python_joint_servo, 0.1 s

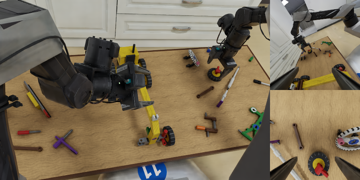R joints -1 139 -120 52 5 -98, 454 -328 354, -3 8 -100, 99 11 -2, 85. L joints -37 98 -34 -40 -25 61, 273 31 533, 22 -85 -48, -91 0 -42, 76. Camera -39 181 992, 54 -20 -81, -19 -97 12
right.servo_j([-0.021, 2.429, -2.095, 0.905, 0.079, -1.703])
right.gripper.move(0.085)
left.servo_j([-0.653, 1.707, -0.587, -0.702, -0.437, 1.073])
left.gripper.move(0.076)

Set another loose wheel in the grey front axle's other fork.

right.servo_j([-0.041, 2.440, -2.090, 0.868, 0.055, -1.686])
right.gripper.move(0.086)
left.gripper.move(0.077)
